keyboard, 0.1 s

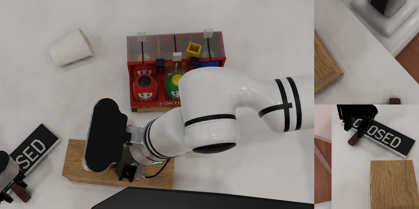R -72 667 143, -40 91 5, 11 0 99, 12. L -285 718 95, 17 98 -13, -65 1 -76, 30. Camera 764, 0 93 36, 100 0 0

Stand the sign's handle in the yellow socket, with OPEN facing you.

R> x12 L> d3 f8 s3 x1
